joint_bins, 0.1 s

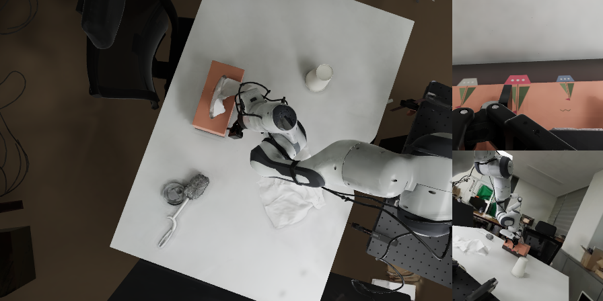R joints 20 56 -14 -92 43 169 -29, 757 58 66, 40 2 -92, -4 100 0, 88. Camera 708 237 1269, 2 -5 -100, -91 -41 0

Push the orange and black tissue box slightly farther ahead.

128 129 127 131 128 127 129 255
